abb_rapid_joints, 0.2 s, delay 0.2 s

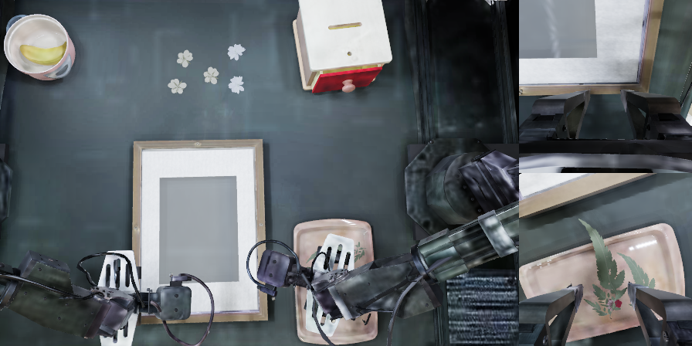R joints 29 1 32 0 57 45, -155 -195 61, 0 -2 -100, 96 -28 1, 47. L joints -27 14 21 -1 53 -28, -176 137 39, -1 -1 -100, -100 -1 1, 37. Camera -79 -55 810, 14 -4 -99, -1 -100 4
T_ROB_R: MoveAbsJ [28.7,0.9,31.9,-0.1,57.0,45.5], vmax, fine, tool0;
T_ROB_R: g_MoveTo 46.8;
T_ROB_L: MoveAbsJ [-26.9,14.3,21.0,-0.7,53.1,-28.0], vmax, fine, tool0;
T_ROB_L: g_MoveTo 36.9;

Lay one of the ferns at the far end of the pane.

T_ROB_R: MoveAbsJ [20.3,3.9,27.0,0.3,58.2,49.6], vmax, fine, tool0;
T_ROB_R: g_MoveTo 43.5;
T_ROB_L: MoveAbsJ [-26.7,14.8,21.0,-1.0,53.3,-27.9], vmax, fine, tool0;
T_ROB_L: g_MoveTo 36.5;
